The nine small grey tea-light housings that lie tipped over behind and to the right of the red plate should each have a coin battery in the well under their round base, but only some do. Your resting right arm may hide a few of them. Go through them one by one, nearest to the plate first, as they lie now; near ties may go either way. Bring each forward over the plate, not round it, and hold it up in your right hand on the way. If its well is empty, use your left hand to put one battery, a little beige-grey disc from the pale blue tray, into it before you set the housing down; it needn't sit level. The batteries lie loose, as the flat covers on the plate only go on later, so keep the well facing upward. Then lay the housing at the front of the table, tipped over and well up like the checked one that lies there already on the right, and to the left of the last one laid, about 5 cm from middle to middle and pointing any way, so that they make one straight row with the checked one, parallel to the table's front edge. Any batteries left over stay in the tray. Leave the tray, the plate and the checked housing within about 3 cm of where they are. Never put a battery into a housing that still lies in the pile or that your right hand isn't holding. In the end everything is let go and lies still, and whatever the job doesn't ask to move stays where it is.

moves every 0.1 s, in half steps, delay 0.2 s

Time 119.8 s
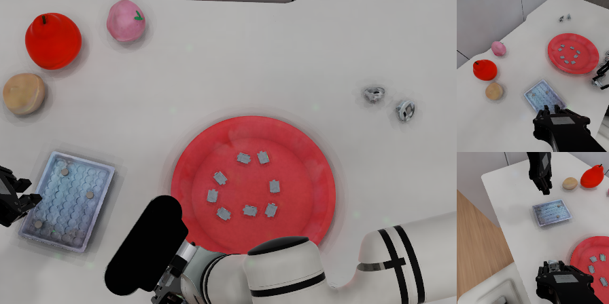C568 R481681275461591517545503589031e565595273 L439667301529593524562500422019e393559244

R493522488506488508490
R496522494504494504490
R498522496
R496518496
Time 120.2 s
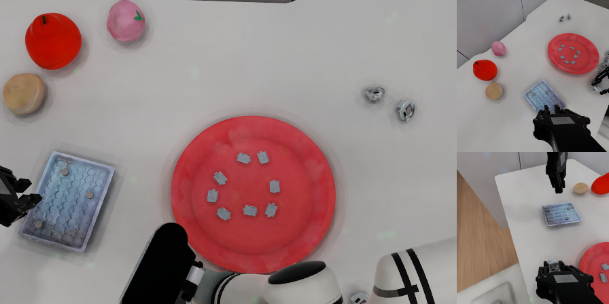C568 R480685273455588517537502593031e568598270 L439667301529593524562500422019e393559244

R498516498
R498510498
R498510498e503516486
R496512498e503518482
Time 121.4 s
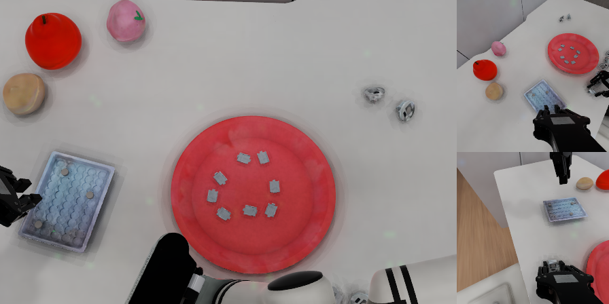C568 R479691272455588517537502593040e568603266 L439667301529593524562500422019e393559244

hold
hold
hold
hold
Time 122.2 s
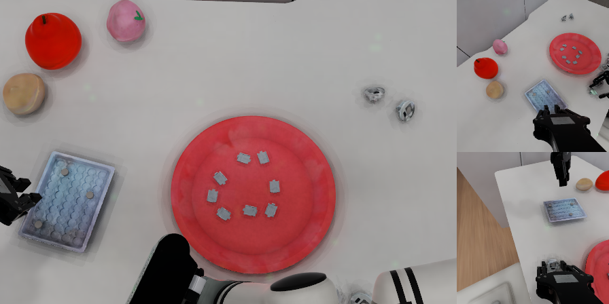C568 R480686271455588516537502593041e570602267 L439669302527593523566499425019e393560245

R554462535500512498500 L507520520496482504500
R558476543500512498500 L505518514496486504500
R554484545500512498500 L505516510498488504500
R554492547500510500500 L503514510498488504500
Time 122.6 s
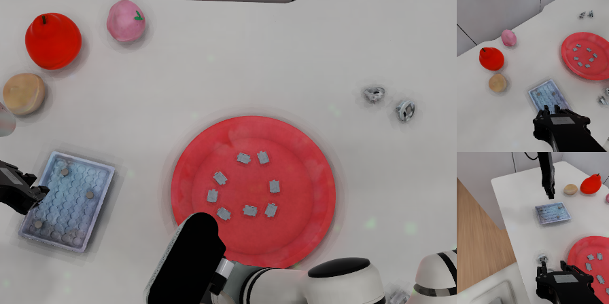C568 R489678277456588519543502590041e578598269 L439673305522595523576499435019e396563250

R555496549500510500500 L504516508496490504500
R561498553500512498500 L503516510496488502500
R542498538502508498500 L504510506498492502500
R542498540502508500500e534492492 L504510504498492502500
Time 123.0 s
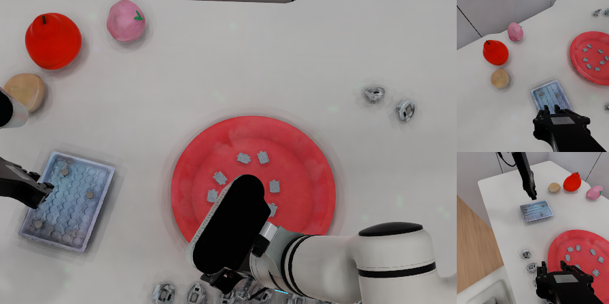C568 R500677286458588522550502587041e587594270 L439677307517596523582499443019e398566253

R548498545500508500500 L502512506496490502500
R559500555500512498500 L504514506496488504500
R544502540500510498500 L504510504498490502500
R544502540500510500500 L504510504498492502500
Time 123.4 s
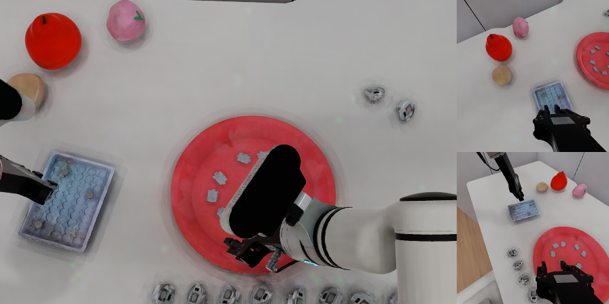C568 R507676293459588524554502584041e593592269 L439679308514596522586499449019e399568255

R550500545500510500500 L500510504496488502500
R563500560502512498500 L504512504496488504500
R544500540500508498500 L504508504498492502500
R546500541500510498500 L504508504498494502500
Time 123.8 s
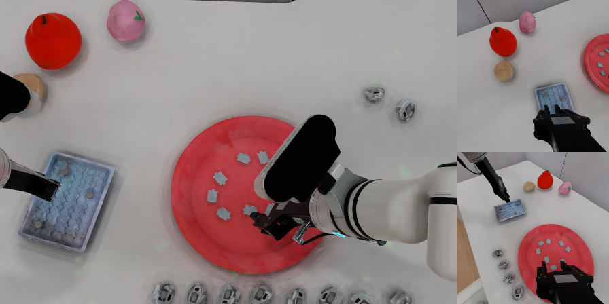C568 R517676302461588527559501580041e599587269 L440681309510597521591499458019e401570258

R550498547500510500500 L500510504498490502500
R561500557502512498500 L502510502498490502500
R561500557502514498500 L502512502
R559500555500516498500 L502512504
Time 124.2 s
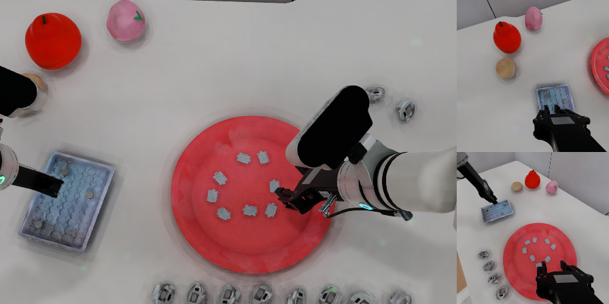C568 R526676311463588530564501577041e603583269 L440683309508598520593500464019e403572259

R550498545500512498500 L502508502
R550498547502512498500 L502508504
R551498551502516500500 L502510504
R538500536500512500500 L502506502
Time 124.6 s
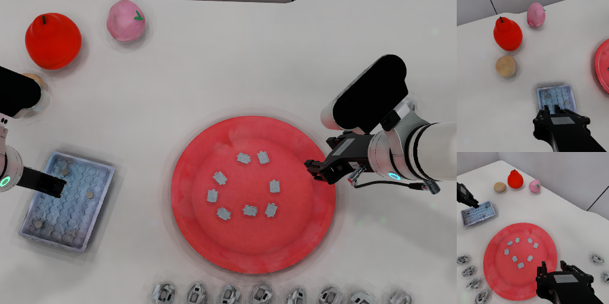C568 R536676320466588533570501571041e606580268 L440685310507598520593500464019e404574260

R536500532500512498500 L504502502
R542498538500514498500
R548498545502518498500
R546498543502518498500
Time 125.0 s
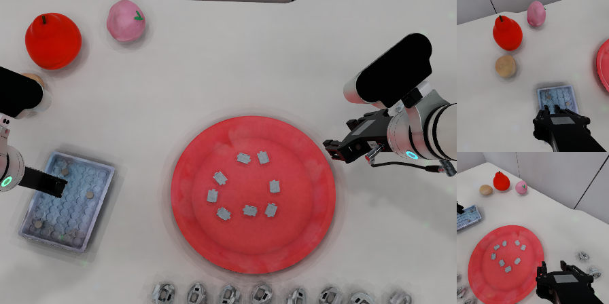C568 R543676327470589535577500564041e607579268 L440686310508598520593500464019e405574260

R538502536500516500500
R538504536500518500500
R532504534502518498500
R527504527500516498500
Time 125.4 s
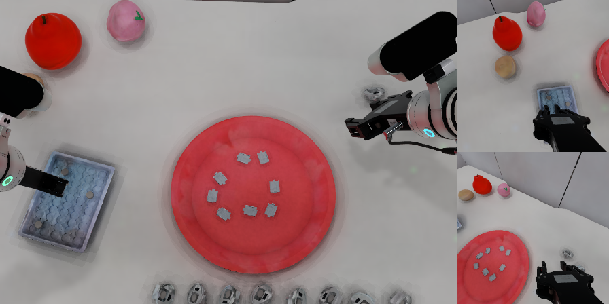C568 R552676334475589539584500554041e607579269 L440686310508598520593500464019e405574260

R523508523500516498500
R523508525500518500500
R519510519500516500500
R517510519500516498500
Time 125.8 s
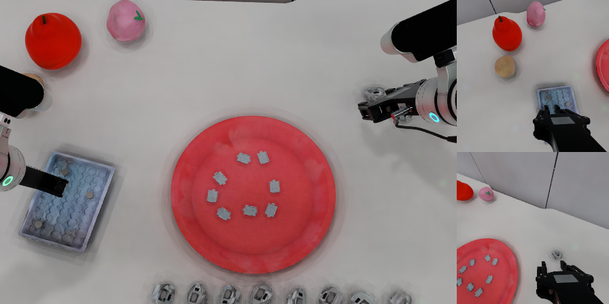C568 R556677340481589542590499544041e605580269 L440686310508598520593500464019e405574260

R513514517500516498500
R509514515500516500500
R509514511500516498500
R507512510500516498500
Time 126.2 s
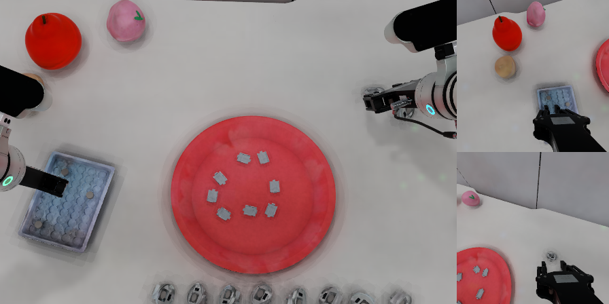C568 R559680343486589544594498533041e602582270 L440686310508598520593500464019e405574260

R502508506500508500500
R502510504500508500500
R504512506500512498500
R500514504500508498500
